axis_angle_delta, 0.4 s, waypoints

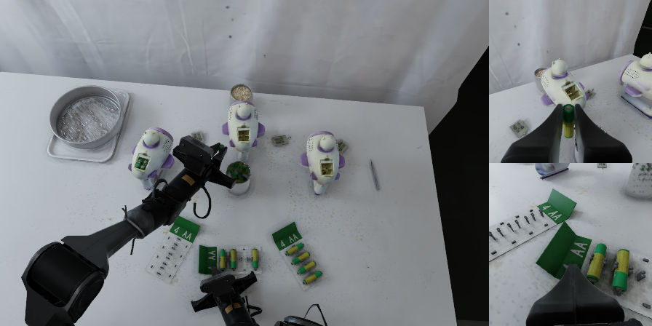R 209 50 12, 72 43 -54, 52 -86 1, 0. L 465 64 188, 85 -42 -32, -45 -89 -1, 13. Camera 14 -20 1003, 46 2 -89, 9 -100 2

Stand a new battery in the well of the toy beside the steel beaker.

right position: -0.3 -0.2 -0.6; rotation: -0.67 0.74 0.02 2.3
left position: 4.0 -2.0 1.5; rotation: -0.53 -0.85 0.00 4.6; gripper: 0.0
